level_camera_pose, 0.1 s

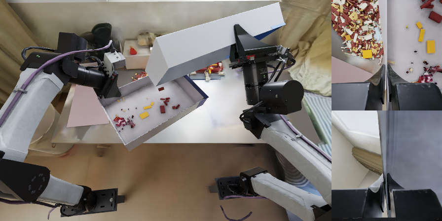R 181 248 364, -19 -57 80, -27 81 52, 4. L -184 480 337, 60 73 32, 55 -10 -83, 4. Camera 719, -1 88 48, 100 1 0
R545562341481443580473581552004 L454620334560573532555490417004

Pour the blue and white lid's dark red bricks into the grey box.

R548560336484432572465572560000 L455620335562572530554488417000
